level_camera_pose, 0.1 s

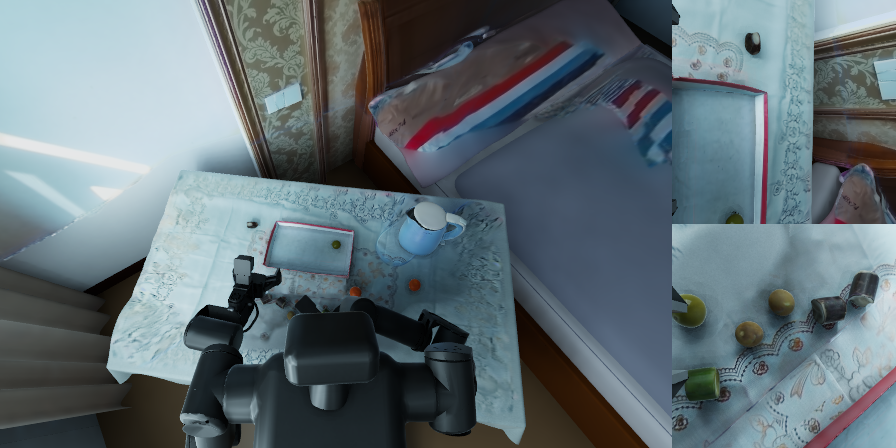R -63 1131 159, -26 94 25, 68 -1 73, 41. L -243 1022 325, 12 62 78, 99 -1 -15, 107. Camera 1221, -1 91 42, 100 1 0
R484783290474594525568499573041 L439756331512562578599499485107

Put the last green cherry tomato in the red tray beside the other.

R482785282473594521562500578041
